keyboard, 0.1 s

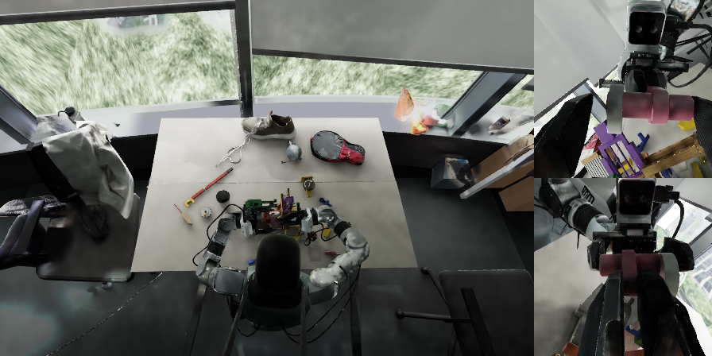R 72 955 317, -99 0 -17, -13 -64 76, 10. L 41 948 317, 98 -19 1, 13 63 -76, 68. Camera 1154, 2 89 46, 100 -2 0

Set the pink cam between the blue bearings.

R> x10 L> z2
